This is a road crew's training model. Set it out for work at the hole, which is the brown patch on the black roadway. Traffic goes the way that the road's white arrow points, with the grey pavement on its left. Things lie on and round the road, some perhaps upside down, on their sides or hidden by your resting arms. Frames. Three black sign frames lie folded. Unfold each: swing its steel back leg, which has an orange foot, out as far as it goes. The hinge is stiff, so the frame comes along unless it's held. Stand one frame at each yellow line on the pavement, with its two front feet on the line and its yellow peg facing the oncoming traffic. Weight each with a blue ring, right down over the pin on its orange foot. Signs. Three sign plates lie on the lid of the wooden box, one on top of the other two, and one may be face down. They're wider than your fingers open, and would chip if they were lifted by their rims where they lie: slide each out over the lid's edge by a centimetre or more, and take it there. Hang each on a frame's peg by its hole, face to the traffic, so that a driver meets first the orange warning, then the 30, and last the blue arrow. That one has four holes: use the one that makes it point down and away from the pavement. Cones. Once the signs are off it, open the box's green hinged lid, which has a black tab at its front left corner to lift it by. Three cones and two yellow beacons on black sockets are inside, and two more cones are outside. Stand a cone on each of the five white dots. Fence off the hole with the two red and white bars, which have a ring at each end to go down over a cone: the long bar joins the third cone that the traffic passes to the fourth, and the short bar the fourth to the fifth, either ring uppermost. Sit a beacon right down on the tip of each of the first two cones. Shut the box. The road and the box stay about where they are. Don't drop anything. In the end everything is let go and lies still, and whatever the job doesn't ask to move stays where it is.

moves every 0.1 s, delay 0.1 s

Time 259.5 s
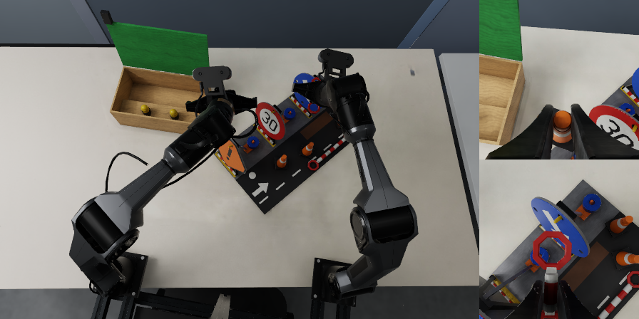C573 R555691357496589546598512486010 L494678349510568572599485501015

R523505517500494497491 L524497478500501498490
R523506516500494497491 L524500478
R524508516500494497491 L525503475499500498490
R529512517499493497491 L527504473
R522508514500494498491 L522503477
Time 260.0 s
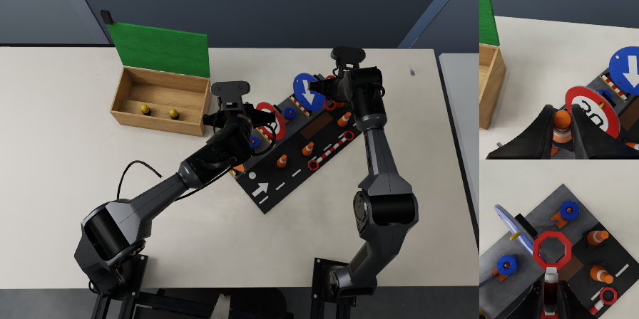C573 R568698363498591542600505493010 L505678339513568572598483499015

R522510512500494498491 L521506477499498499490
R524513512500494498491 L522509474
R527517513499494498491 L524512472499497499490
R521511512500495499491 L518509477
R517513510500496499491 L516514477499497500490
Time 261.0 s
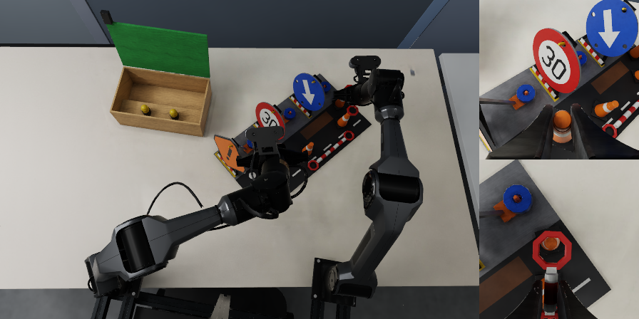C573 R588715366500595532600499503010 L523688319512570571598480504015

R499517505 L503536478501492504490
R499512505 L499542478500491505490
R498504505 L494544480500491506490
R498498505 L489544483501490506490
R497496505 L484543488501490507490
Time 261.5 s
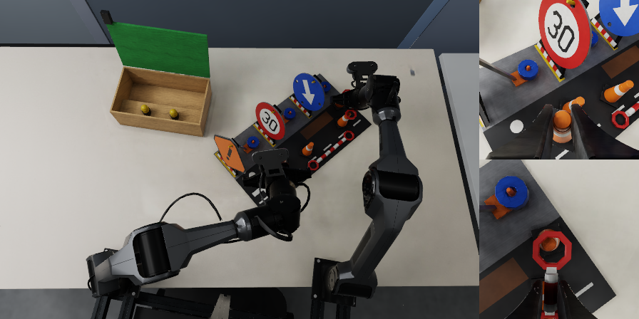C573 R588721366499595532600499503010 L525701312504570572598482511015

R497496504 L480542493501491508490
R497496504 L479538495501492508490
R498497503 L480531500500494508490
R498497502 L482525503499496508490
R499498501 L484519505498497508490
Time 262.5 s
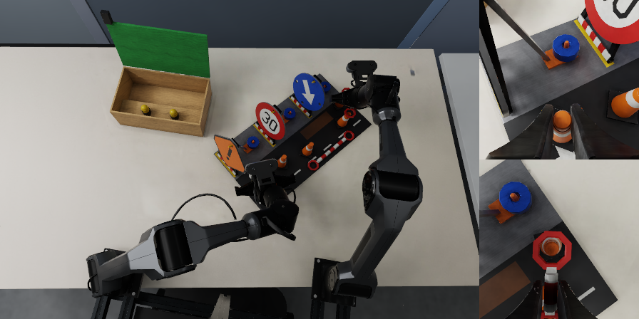C573 R587721367498594534600500504010 L517723312486570570597496523015

L490511503499499503490
L490510504499499503490
L491508503
L492505502
L493504500
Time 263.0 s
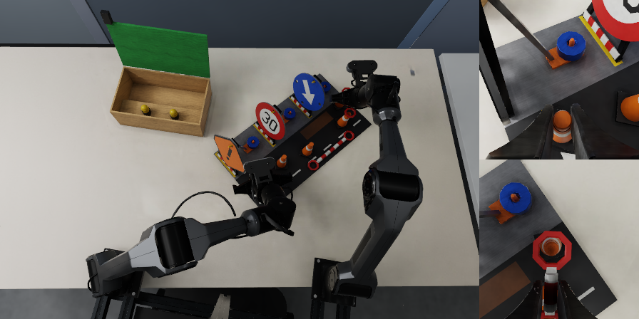C573 R587720367498594534600500504010 L515726314485571569597497524015

L494503500
L494503500
L494503500
L495502500
L496501500
L497500500
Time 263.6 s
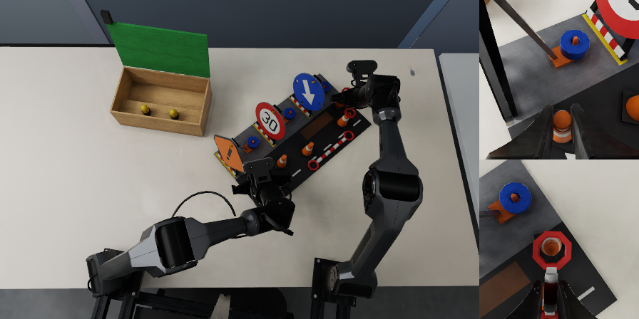C573 R587720367498594534600500504010 L514727314484571569597499524015

L498500500
hold
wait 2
R500504500
R499507501
R499510501
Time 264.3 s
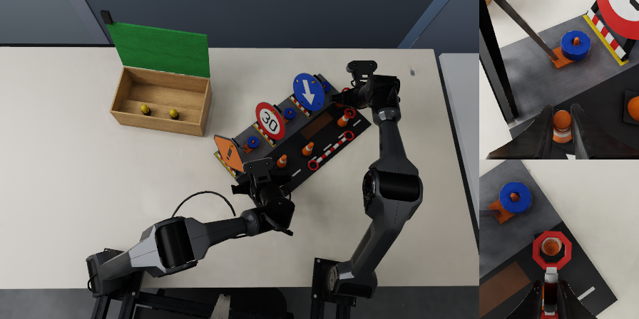C573 R587721367498594534600500504010 L514727314484571569597499523015

R498511501499501500491
R498516501 L498499499
R498519501 L497498499
R499520501 L497498498
R499516501 L497498498
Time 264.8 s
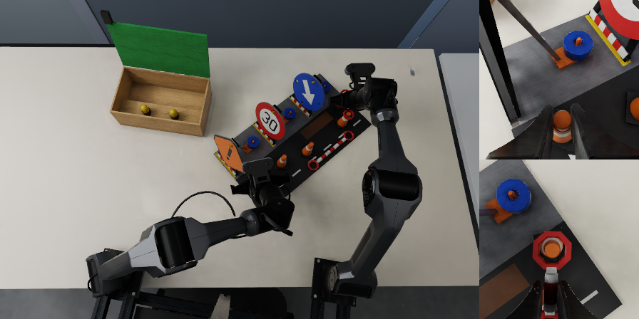C573 R587724367498594534600500504010 L513727314483571569597500524015

R500513501 L499498499
R500513501 L500499499
R500514500
R499515500
R499515500
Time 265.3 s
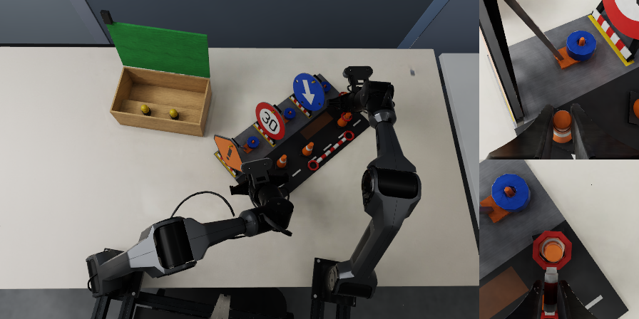C573 R587728368498594534600500504010 L512727313483571569597500524015

R499512500
R500509500
R500507500
R500506500
R500506500
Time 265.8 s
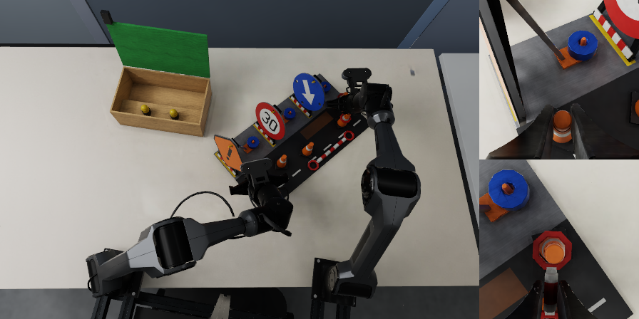C573 R587730367498594534600501504010 L512727313483571569597500524015

R499506500
R500505500
R500503500
hold
hold
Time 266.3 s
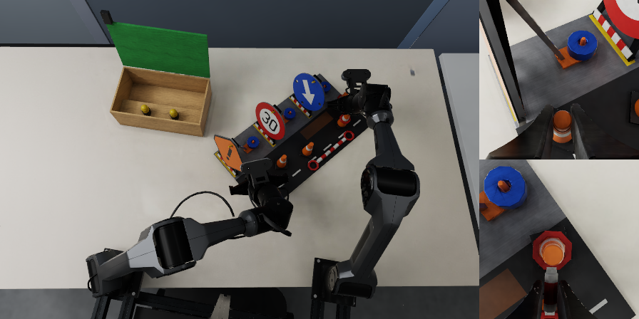C573 R587732367498594533600501503010 L512727313483571569597500524015

hold
hold
R499500500500500500522 L500500500500500500514
R500500500500500500522 L500500500500500500506
R500500500500500500515
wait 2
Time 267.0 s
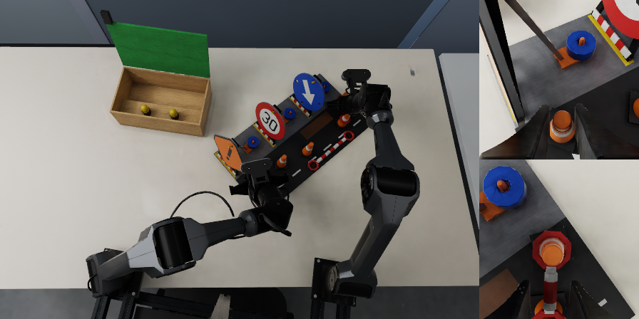C573 R587732367499594533600500503030 L512727313483571569597500524021

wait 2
L502492492501500498500
L505483484502500497500
L506470484502502496500
L506462485501503495500
L501472491
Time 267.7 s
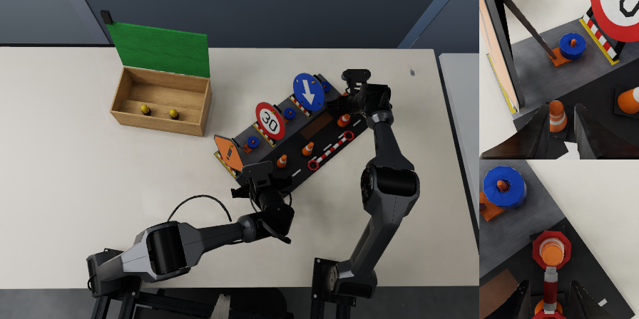C573 R587732367499594533600500503030 L515720310488570570597494522021

L496473500498502499500
L493470506496503500500
L492464511495504500500
L487461517495505500500
L482463521495506501500
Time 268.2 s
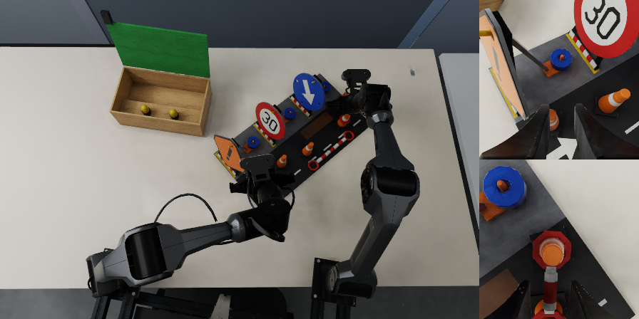C573 R587732367499594533600500503030 L515707311495573569598491516021

L478466523494506501500
L485478516496504501500
L484483517496505501500
L480485520495506502500
L473483525494507502500
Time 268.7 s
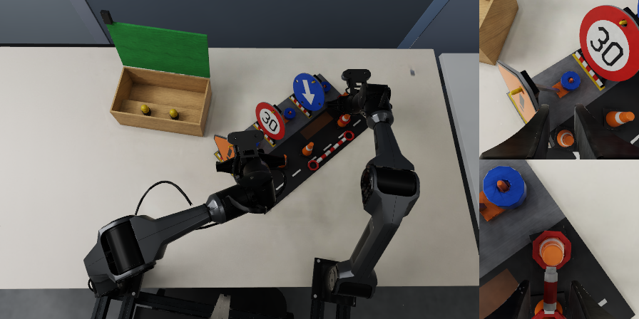C573 R587732367499594533600500503030 L507696319498577564599494510021

L481486520496505501500
R499491497 L481490520496505500500
R499483494 L478493522496506501500
R499476491 L472493525495507501500
R500479492 L478495519496505501500
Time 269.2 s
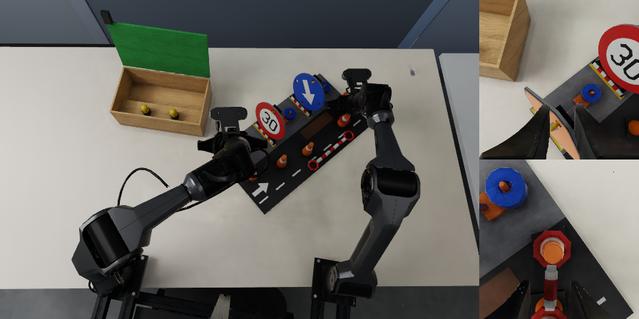C573 R587730367499594534600500503030 L496692328499581559600498504021

R498477490500503500500 L477499518496505501500
R496474489500506501500 L474501519496505501500
R495469488501508501500 L469502523495506501500
R496475491501506500500 L476502517496504501500
R496479488500509500500 L476504516497504501500
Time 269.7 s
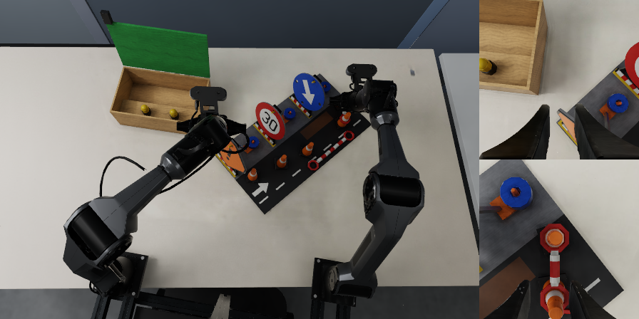C573 R586721365500594535600501499030 L485691336500584554600501499021

R495480485500512501500 L472505517497504500500
R494478483500515502500 L468507520496505500500
R496482487500512501500 L475505516497504500500
R497490485499512501500 L475507514497504500500
R497496482498513501500 L472510515497504499500
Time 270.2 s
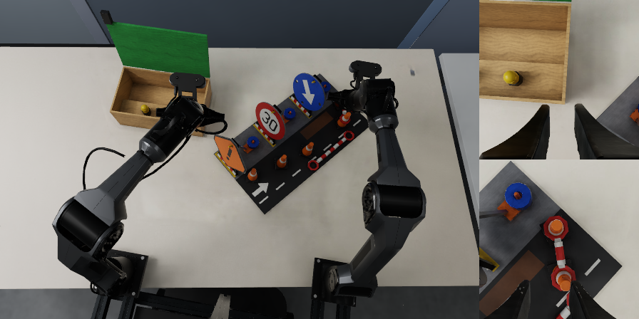C573 R584712361505593537598502483030 L471693343500587549600503494021

R497499479498516501500 L467512517497504499500
R498498484498512500500 L475509513498503499500
R498503483498513500500 L475509512498502499500
R498509481498514500500 L471511513498502499500
R497513477498516500500 L466514514498503498500
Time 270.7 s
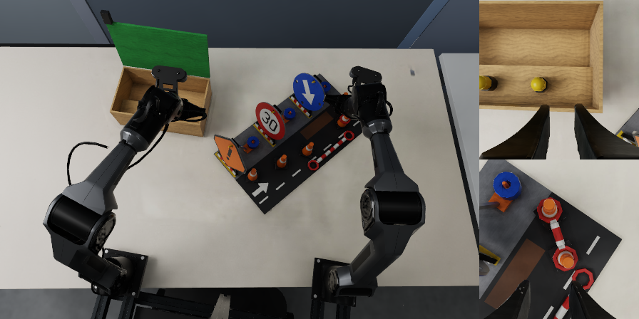C573 R582713355510594533594502466030 L459697348501589546599504490021

R498509484499512500500 L474512511498502499500
R497510484500512500500 L475514510
R496513482500514500500 L472517511498502498500
R495518478499516500500 L467521512498502498500
R497513484500512500500 L474518510
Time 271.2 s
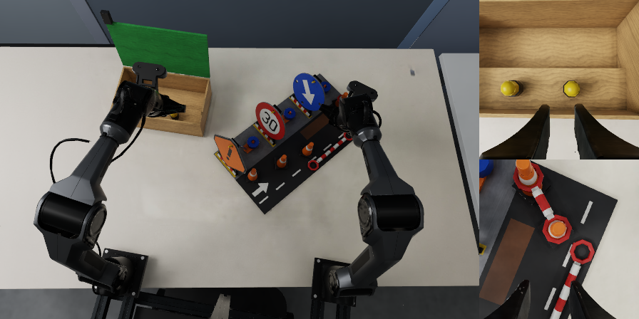C573 R580720346516595528586500448030 L445701352503590544599503488021

R497511484500512500500 L477519508
R496510483501512500500 L478519507
R495510482501512500500 L479519507
R496509483501511499500 L480518507499501498500
R497505489501508499500 L487514505
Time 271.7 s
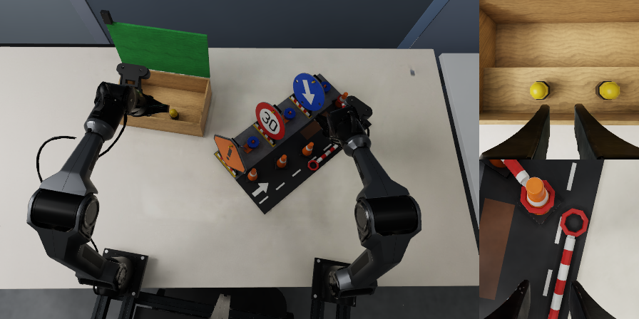C573 R577726339521595523576499435030 L434707354504590543599502487021

R498503490501507499500 L491513504
R498502491501507500500 L493513504
R498501491501507500500 L493513504
R498501491501506500500 L493513504
R498501491501505499500 L494512504
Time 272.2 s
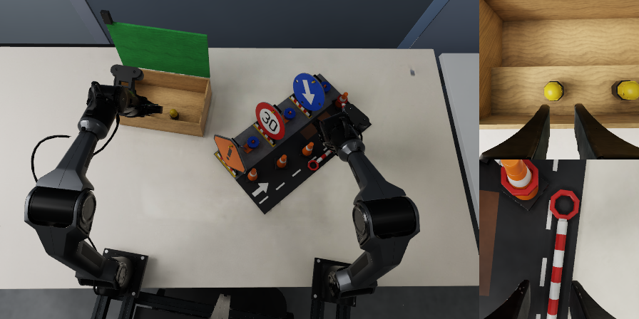C573 R576729335523595522569500428030 L430710355505591542599501486021

R499501491501505499500 L494512504
R499501492501505499500 L494512503
R500500494501504499500 L496510503
R501498497 L498508503
R501497498 L500507502
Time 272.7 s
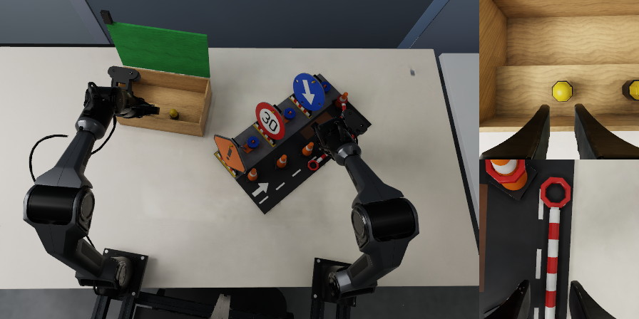C573 R575730332525595521565500424030 L428712356505591542599501486021

R502497499 L500506502
R502498499 L500506502
R502498499 L500505502
R502498498 L500503501
R501499498
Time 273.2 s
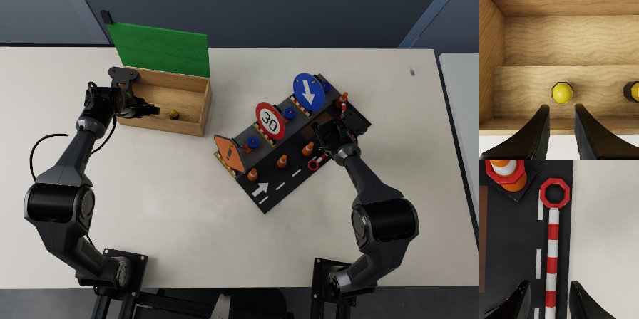C573 R575729332526594521564500423030 L428714356506591542599500486021

hold
hold
hold
R503508502 L501508504500500500513
R505515504 L502514507500500500513
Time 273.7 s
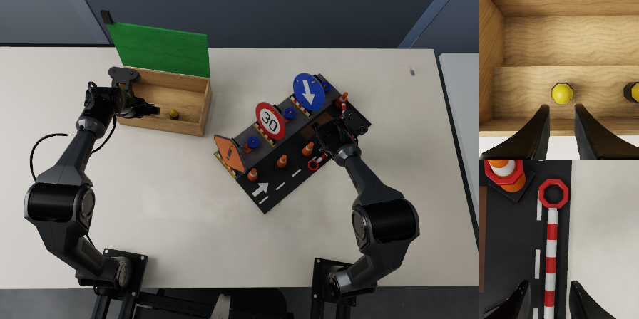C573 R575729332526594522564500423030 L428714356506591542599500486024

R507520504 L503516508500500500507
R506518503 L503511506
R506516503 L503509506
R505514503 L503507506
R505513503 L503507506
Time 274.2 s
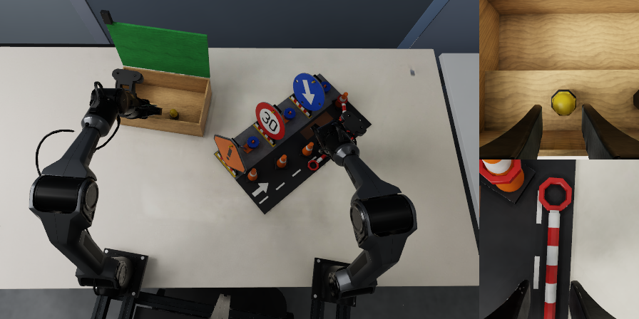C573 R576734333526594522565500424030 L428720358505591541599500487033

R506513502 L503506506
R506513502 L503505506
R506513502 L503504506
R505512502 L504504506
R504509501 L503501505
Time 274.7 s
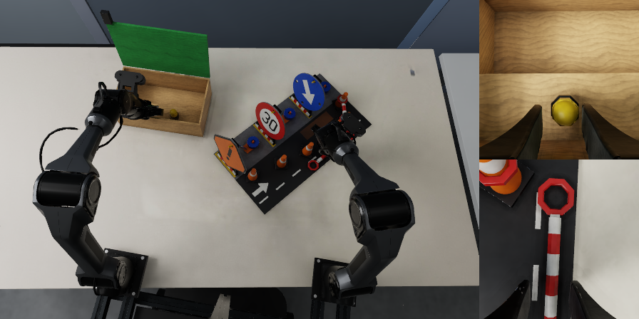C573 R577738334526594522565500424030 L428723359505591541599500487033

R503507500 L503499504
R503505500 L503498503
R503505500 L503498502
R503505500 L503498502
R503505500 L503498502
R502503500 L503498502
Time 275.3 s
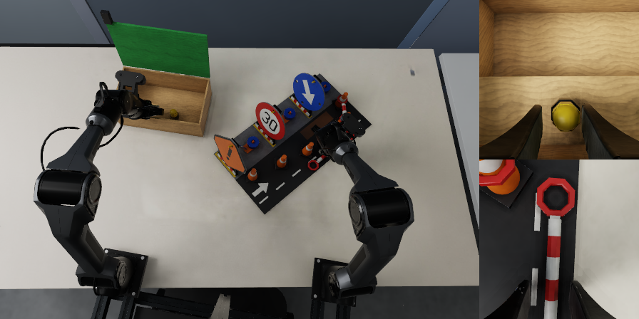C573 R577739334526594522565500424030 L428724360505591541599500487033

L503497502
L502498501
L501498500
hold
hold
R500500500500500500470 L500500499500500500467
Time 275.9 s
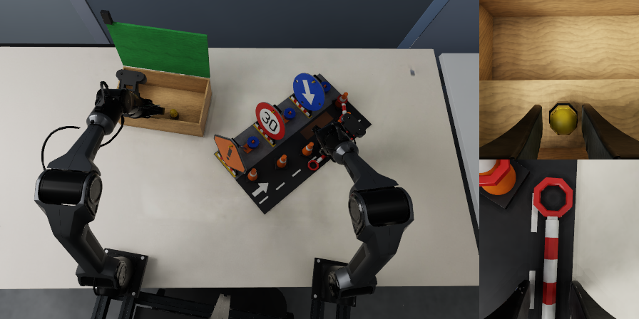C573 R578740334526594521564500423030 L428724361506591542599500486033

R500500500500500500470 L500500499500500500467
R500500500500500500485 L500500499500500500481
R500500500500500500491 L500500499500500500481
R500500500500500500491 L500500499500500500481
R500500500500500500491
L503485500
L505470500500502500490
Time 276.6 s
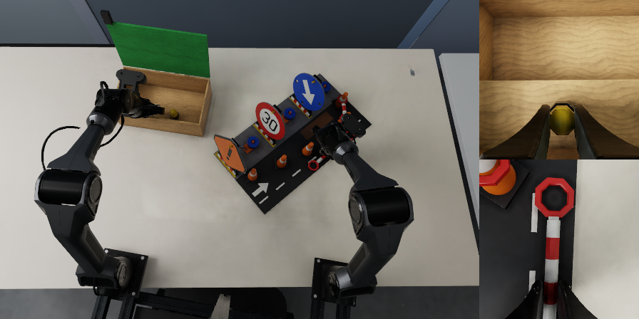C573 R578740334526594521564500423010 L429724361506591542599500486020

L504471500
L513468503502503499490
L522469504502505499490
L526470504502505498490
L532471503502507498490
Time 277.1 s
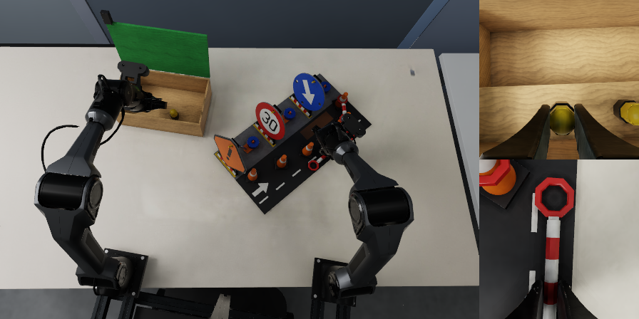C573 R578740334526594521564500423010 L434714362508591541598499483020

L535473502502508498490
L538475501502509498490
L540478498502510499490
L541481497501510499490
L541483495501511499490
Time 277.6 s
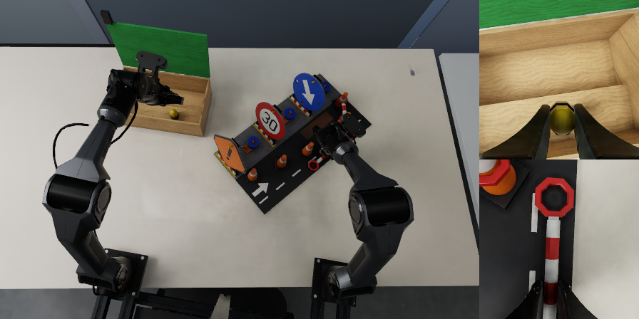C573 R578740334526594521564500423010 L449705362515589542596497472020

L541486493500511499490
L542491492499511500490
L542494491499512500490
L542498489499512500490
L542501487499512500490
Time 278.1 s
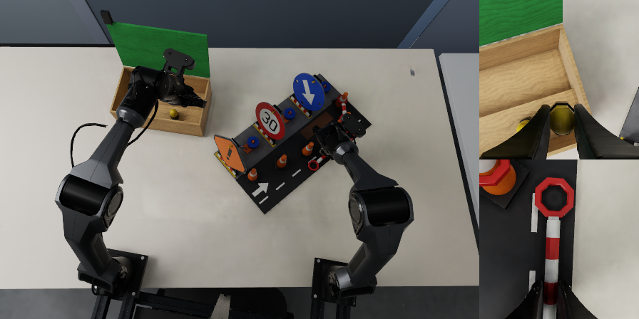C573 R578740334526594521564500423010 L467699359523589539590496457020

L542502487499512500490
L528501492499508501490
L527503491499509501490
L530505488499510501490
L536506486499511501490
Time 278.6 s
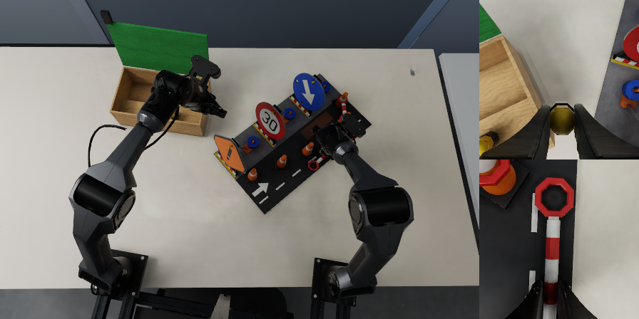C573 R578740334526594521564500423010 L482700354528590535583496445020

L528505489499508501490
R500490500 L528506488499509501490
R499480499 L530507487500510501490
R498472499 L535508485500511501490
R498475500 L527506489500508501490
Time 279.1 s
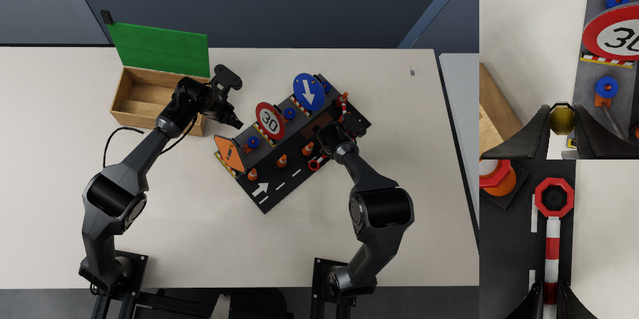C573 R578738334526594521564500423010 L495702348531590530575496434020

R496472494499497501491 L527507488500509501490
R494468488498494501491 L530508485500510501490
R493462484498492501491 L534509483500511501490
R494472488498494501491 L526507487500508501490
R500472489498495502491 L526506486500508501490
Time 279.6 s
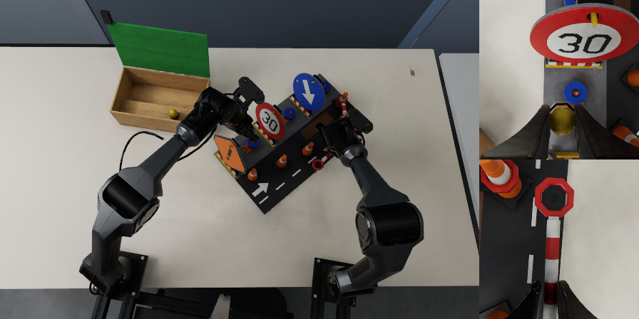C573 R578727331525594522567499426010 L508706341533591525566497425020

R505469490498495502491 L529506484500509501490
R508461490499494502491 L534507481500511501490
R507470493499496501491 L525506486500508501490
R511477505500499501491 L526505484501509501490
R516481515501503501491 L529504482501509501490
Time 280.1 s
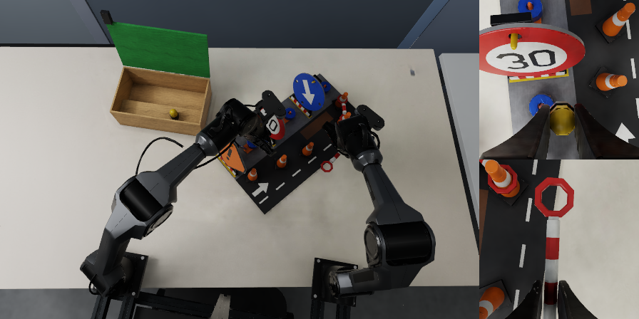C573 R580716328522595521572499430010 L520708333535591521556497417020

R520480522502505501491 L533504481502510501490
R508489528503506500491 L534505479502511501490
R495497534504506500491 L532506479502511501490
R488502531504506500491 L525506484502508501490
R480504523503504499491 L515509491502505501490
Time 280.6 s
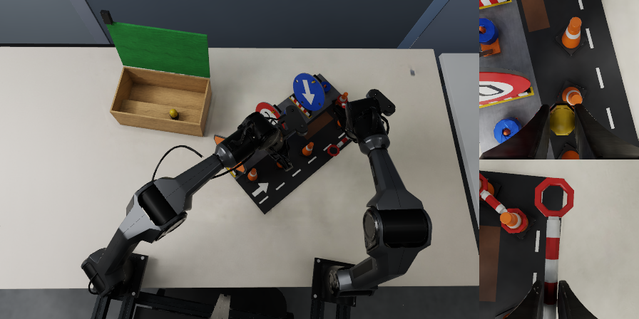C573 R585712337523595523567502426010 L532710326538591518546498411020

R476504516 L507511497502503500490
R475503511 L504511501
R479502508501500499491 L502511504
R484501506 L502508504
R489502504 L501506504
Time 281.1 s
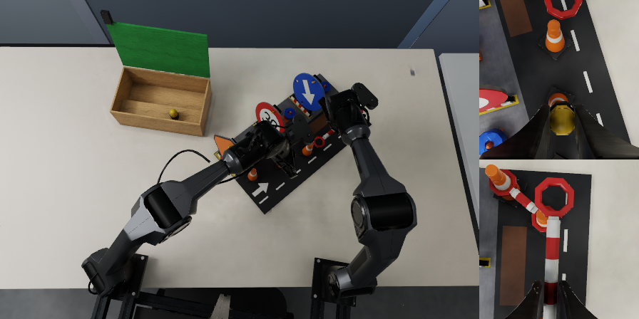C573 R576716345525594524564503424010 L537713322539591516541499409020

R492503503500500500491 L500505503
R494504502499500500491 L500504503
R494505501 L500503503
R493504502499500500491 L500502504
R493504502499500500491 L500503504
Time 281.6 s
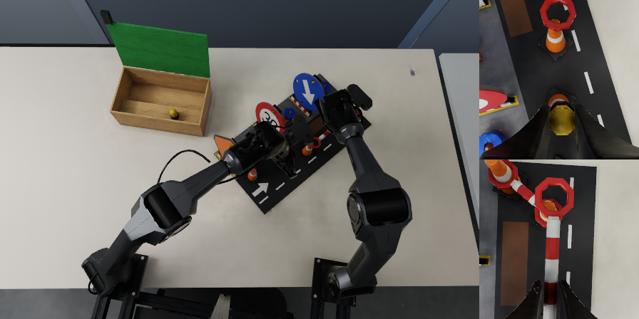C573 R575719345525594522564501423010 L537714322539591517541499409020

R494502501 L500503503
R495499501 L500502503
R495497502 L499501502
R495497502
R496497502
